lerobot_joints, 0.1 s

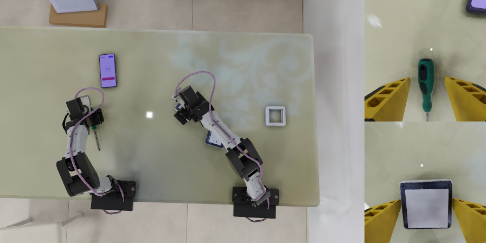R joints 39 125 92 -38 -3 -9, 370 3 38, 22 24 -95, 76 -65 0, 93. L joints 22 97 49 -24 2 5, 310 433 24, 30 9 -95, 29 -96 0, 63. Camera 133 14 1422, 12 1 -99, 5 -100 0
{"right_j1.pos": 39.0, "right_j2.pos": 124.7, "right_j3.pos": 91.8, "right_j4.pos": -38.3, "right_j5.pos": -3.0, "right_j6.pos": -9.5, "right_grip.pos": 99, "left_j1.pos": 22.2, "left_j2.pos": 96.8, "left_j3.pos": 48.9, "left_j4.pos": -24.2, "left_j5.pos": 1.6, "left_j6.pos": 5.1, "left_grip.pos": 67}

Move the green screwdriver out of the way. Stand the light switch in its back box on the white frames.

{"right_j1.pos": 38.9, "right_j2.pos": 125.9, "right_j3.pos": 91.7, "right_j4.pos": -38.1, "right_j5.pos": -3.1, "right_j6.pos": -9.6, "right_grip.pos": 100, "left_j1.pos": 22.5, "left_j2.pos": 97.8, "left_j3.pos": 47.3, "left_j4.pos": -22.0, "left_j5.pos": 1.3, "left_j6.pos": 5.0, "left_grip.pos": 22}
